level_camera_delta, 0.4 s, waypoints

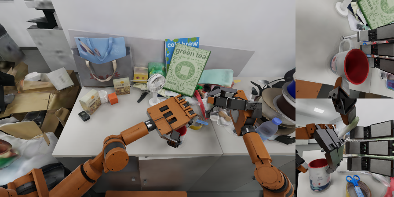R 251 422 403, -100 3 5, -5 -81 -59, 11, tips -134 -61 123, -116 -78 115, -87 -99 113, -67 -125 102. L 139 566 332, -4 100 4, 26 -3 97, 52, tips -131 54 134, -160 130 125, -128 151 126, -92 164 116. Base. Head 0 46. Camera 656, 1 72 69, 100 -1 0

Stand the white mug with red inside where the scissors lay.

R500500500500500500499t500500500i500500500m499499500r499499500 L498505501500500500499t500501500i499501500m500500500r501499500 B500500500 E500500
